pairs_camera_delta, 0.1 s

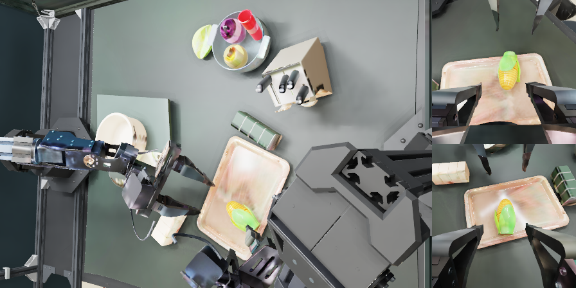R 45 176 740, -10 -43 90, 54 -78 -31, 55. L -26 101 791, 88 41 23, -46 86 24, 55. Camera 746, -55 -5 -84

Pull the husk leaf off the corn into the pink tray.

R: position x=-1 y=-3 z=+2 rotation rx=+0.2 ry=-0.5 rz=+0.2 | L: position x=+13 y=+10 z=-8 rotation rx=+2.2 ry=+1.7 rz=+5.1
